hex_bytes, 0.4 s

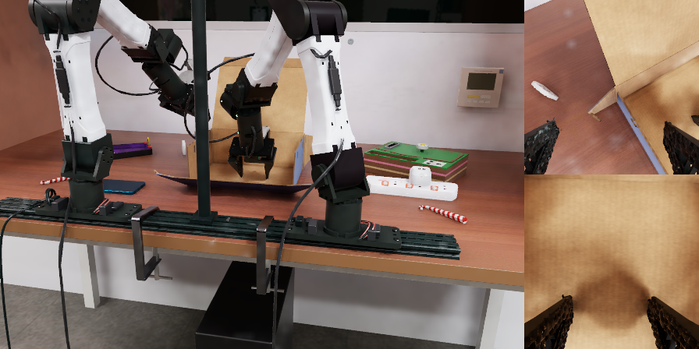R -17 350 1093, 7 91 40, 99 0 -17, 60. L -177 221 1193, 43 75 50, 74 3 -68, 87. Camera 367, 0 31 95, 100 -1 0

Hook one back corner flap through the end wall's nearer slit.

80080080080080080051E79E80C84F7BB7CF7E4021
